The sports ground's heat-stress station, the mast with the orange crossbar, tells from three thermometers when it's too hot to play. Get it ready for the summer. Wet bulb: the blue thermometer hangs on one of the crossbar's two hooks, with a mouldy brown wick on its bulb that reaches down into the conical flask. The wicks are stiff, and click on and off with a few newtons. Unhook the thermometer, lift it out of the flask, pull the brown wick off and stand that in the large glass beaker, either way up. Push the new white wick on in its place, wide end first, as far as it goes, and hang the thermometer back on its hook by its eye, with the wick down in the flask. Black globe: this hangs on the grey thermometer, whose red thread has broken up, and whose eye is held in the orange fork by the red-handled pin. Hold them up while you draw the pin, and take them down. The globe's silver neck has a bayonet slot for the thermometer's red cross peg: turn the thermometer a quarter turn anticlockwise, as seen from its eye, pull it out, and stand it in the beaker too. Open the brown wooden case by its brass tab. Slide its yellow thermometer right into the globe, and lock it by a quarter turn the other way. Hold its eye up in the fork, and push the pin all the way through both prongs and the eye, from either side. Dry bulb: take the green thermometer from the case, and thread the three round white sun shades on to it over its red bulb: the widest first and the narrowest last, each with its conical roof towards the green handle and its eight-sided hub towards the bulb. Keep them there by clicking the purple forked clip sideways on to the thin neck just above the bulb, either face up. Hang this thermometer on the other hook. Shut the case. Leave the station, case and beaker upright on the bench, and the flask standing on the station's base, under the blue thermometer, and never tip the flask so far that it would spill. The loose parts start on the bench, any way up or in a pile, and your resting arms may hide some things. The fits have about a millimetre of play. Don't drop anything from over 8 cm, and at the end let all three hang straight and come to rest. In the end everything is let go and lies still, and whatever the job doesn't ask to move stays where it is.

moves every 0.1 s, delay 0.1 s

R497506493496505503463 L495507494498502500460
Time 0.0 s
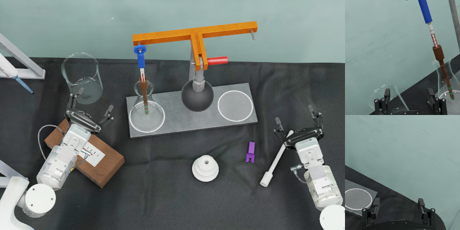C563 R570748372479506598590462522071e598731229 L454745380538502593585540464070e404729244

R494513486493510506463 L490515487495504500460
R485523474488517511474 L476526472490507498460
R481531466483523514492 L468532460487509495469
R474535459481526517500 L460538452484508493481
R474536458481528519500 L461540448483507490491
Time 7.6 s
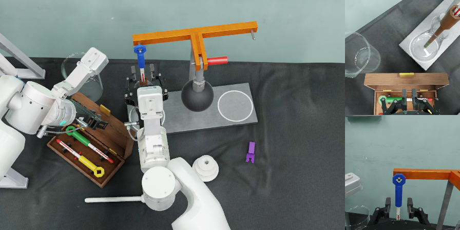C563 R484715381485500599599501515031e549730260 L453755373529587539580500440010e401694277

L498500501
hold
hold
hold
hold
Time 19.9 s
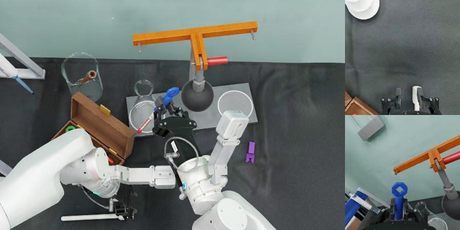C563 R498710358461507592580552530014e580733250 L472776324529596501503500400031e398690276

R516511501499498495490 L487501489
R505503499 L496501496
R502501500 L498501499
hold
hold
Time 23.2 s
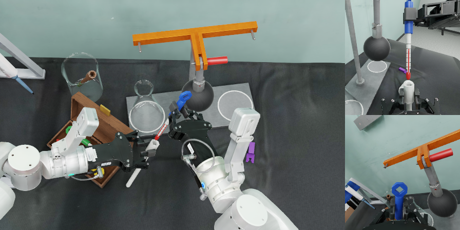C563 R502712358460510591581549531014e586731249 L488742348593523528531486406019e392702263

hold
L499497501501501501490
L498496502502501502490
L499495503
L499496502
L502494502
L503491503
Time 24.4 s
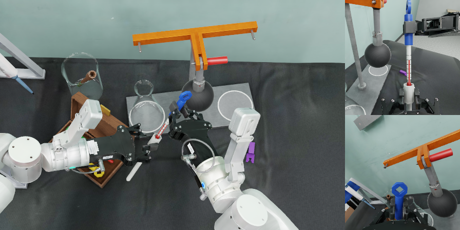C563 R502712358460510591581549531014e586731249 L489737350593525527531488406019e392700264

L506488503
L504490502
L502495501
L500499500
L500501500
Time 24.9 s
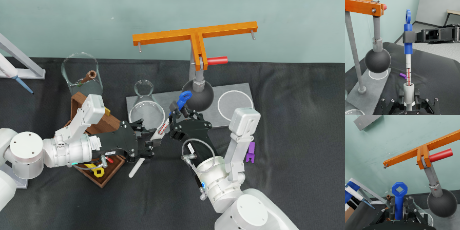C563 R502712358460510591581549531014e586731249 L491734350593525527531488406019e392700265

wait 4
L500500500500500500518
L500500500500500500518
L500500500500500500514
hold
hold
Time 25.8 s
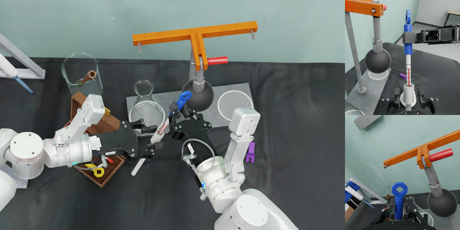C563 R502712358460510591581549531014e586731249 L491734350593524527531488405035e392699264

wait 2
L490498497
L480495495
L473494494
L474493493
R496488502502504498490 L482495497500499501495
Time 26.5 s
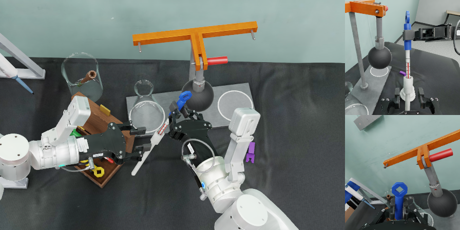C563 R502712358460510591581549531014e584730250 L482732348593524527530488405035e388697261

R491476504504508497490 L490497501500497502495
R479456507509510495490 L486500508501489506500
R474445510513511492490 L477503514502481510500
R468436516519508484490 L473506522502478512500
R465433521523506477490 L474508528501477513500
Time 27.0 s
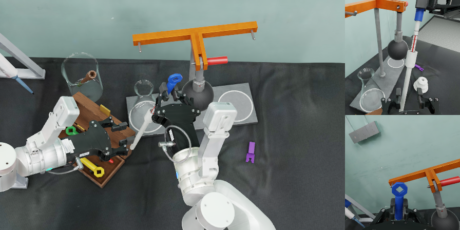C563 R496696362476500597591534522014e574728259 L474733353583533546550494414030e384693255

R472444525521506478490 L483504522500484510500
R478457525517506482490 L493499512500492506500
R487474519510505489490 L498497506500497502500
R492483512506504495490 L501497501
R496492505503502498490 L501498500
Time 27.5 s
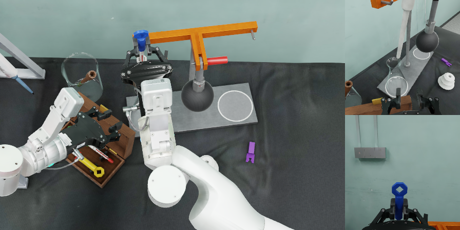C563 R486676372483479596598500517014e564716274 L467735361567543561567501426030e383691254

R498497502
R499498500
R499498500
R499498499
R499498499
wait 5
R499507500500502500490
R499514501
R498526503
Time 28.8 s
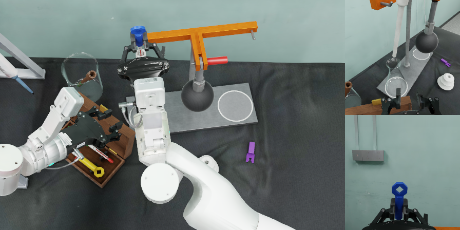C563 R485675373485476596599499515014e562715275 L467735361567542561567500426030e383691254

R500532506
R500540508
R500544509e500505496
R500550509e498505496
R500552510
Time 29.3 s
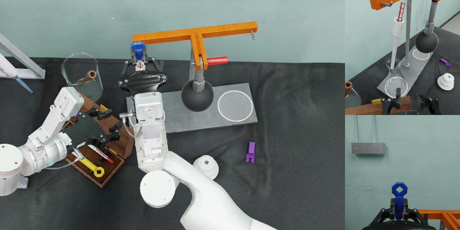C563 R484691376485476596599500515014e561718273 L467735361567542561567500426030e383691254

R500549510
R499543508
R500529508496501500490
R500520509493501499490
R499509511490500499490
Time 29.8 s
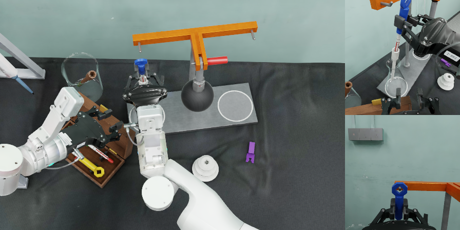C563 R483711381486481597599499514014e558720271 L467735361567542561567500426030e383691254

R500504514488500499490
R500498513490500500490e500486511
R499498511493500500490e500486511
R500499510495500499490
R501503510495501499490
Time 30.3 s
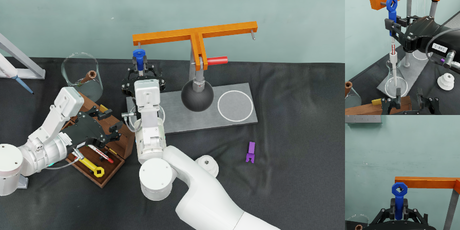C563 R483713386485496599599501515014e557717274 L467735361567542561567500426030e383691254

R500503507496500499490
R500503504
R501502503
R502502502e501496503
Re502496503
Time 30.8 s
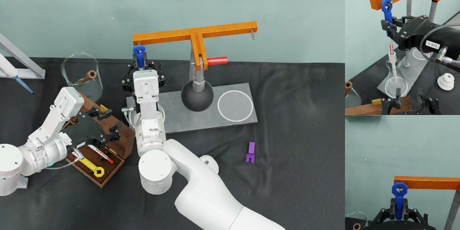C563 R482714388485501599599500515014e556715276 L467735361567542561567500426030e383691254

R502500501
R502501501
R502501501
R502501500
hold
hold
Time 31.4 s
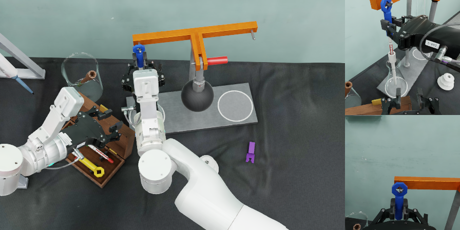C563 R482714388485501599599500515014e557714276 L467735361567542561567500426030e383691254

hold
hold
R500501500499500500519
R500501500499500500519
R500500500500500500516
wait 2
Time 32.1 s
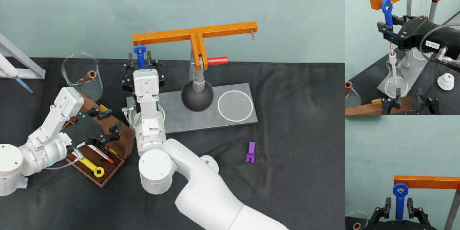C563 R482714388485501599599500515032e558715276 L467735361567542561567500426030e383691254

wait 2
R501500491
R503500482
R502502477499498503500 L496496499501499500500
R502504476498496505500 L493492497502499499500
R504503483495493512500 L484481498504496496500
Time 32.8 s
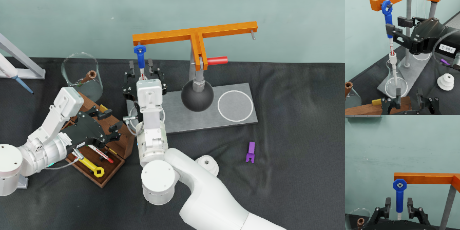C563 R483713382484501599599503516032e562717274 L467734361567542561567501426030e383691254

R506502490493491517500 L477474499504494494500
R518495484492495527500 L503480519504493492500
R528491474489498535500 L534489539503493490500
R537488468489504539500 L563489534502496491500
R544485468490511538500 L569484523502496495500
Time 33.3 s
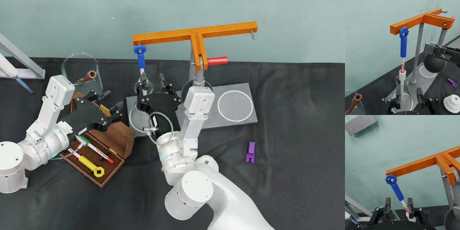C563 R491711372474505596585548520032e571725265 L470725370565529571575496433030e385694257

R543488475488513538500 L568478510503497498500
R543488483487513537500 L565476503503498500500
R543489498486514536500 L552479498503499501500
R542490509485514536500 L541482495503499501500e523512516
R532493516487510528500 L532485496502498501500e521511513
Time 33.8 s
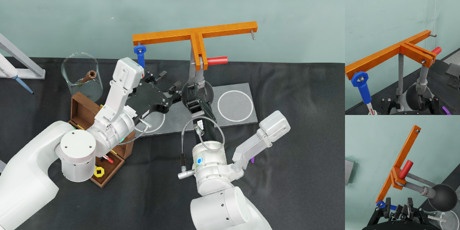C563 R514705366491518598538591487032e570733254 L499716375560525576578498438030e400702272

R522494517490507520500 L534485495502499500500
R517496518491505515500e498488518 L521491497
R515496518492504514500e503486520 L508496498
R512494512497503507500
R505496504
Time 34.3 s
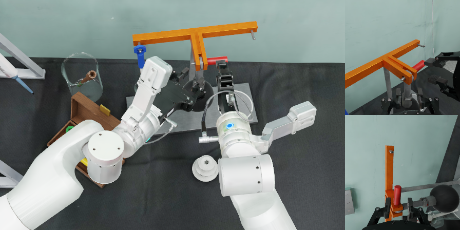C563 R525704374494533594506594467032e565730260 L509711374559524577579500439030e407705277

hold
hold
R499504509 L505503508
R499508519 L511506516
R498508519 L514506516
R499505516e506491510 L511504513
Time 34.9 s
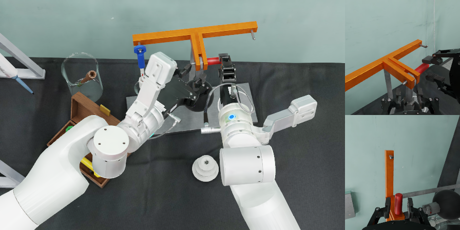C563 R525705378494533594505594467032e565729261 L511713378559524577579501439030e409705279

R498501509500500501474e508492508 L507501507500500500475
R501499504500500499474 L503500503500500500475
R499499500500500500483 L501500500500500500484
R499500500500500500492 L500501500500500500493
R499500500500500500492 L500501500500500500493
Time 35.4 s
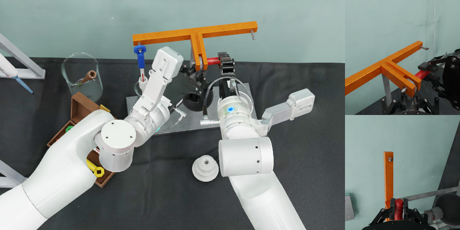C563 R525706382494533594504594467015e566727264 L513713380559524577579501439013e413705281

R499500500500500500492 L500500500500500500493
R506500501
R513500502
R519500502
R522500502
R514500502e512498499
R506500501e508498500
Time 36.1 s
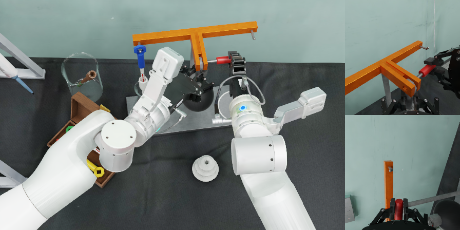C563 R531706382494534594504594466015e569727263 L513713380559524577579501439014e413705280

L500506499
L500514498
L501519496
L501519496
R498499500 L501511497
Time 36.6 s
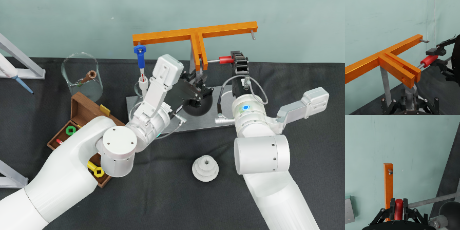C563 R532706382494534594504594467015e571726263 L513720379559524577580501439014e412707279

R495500499 L501504499
R490500499 L501498500
R486500498e500497504 L501498500
R484500498e500496505 L502498499
R486500498 L502498499
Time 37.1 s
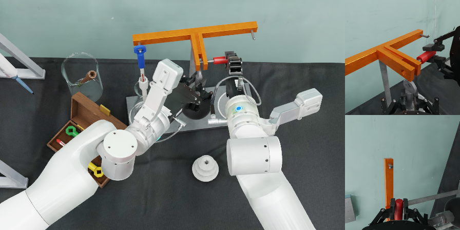C563 R528706382494533594504594467015e570726264 L513721379558525577580501439014e412707279

R492500499500499500516 L501498500
R495500499500499500516
R498500500500500500513
hold
hold
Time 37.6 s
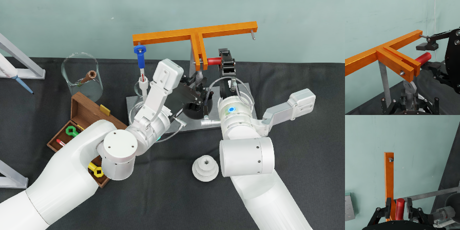C563 R525706382494533594504594467029e570725265 L513721379559525577579501439014e412707279

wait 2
R500498491
R501495483
R501493479 L502501497497503498490
R501494478 L504502494493506497490
R504499482505496494512 L504505492488509495490
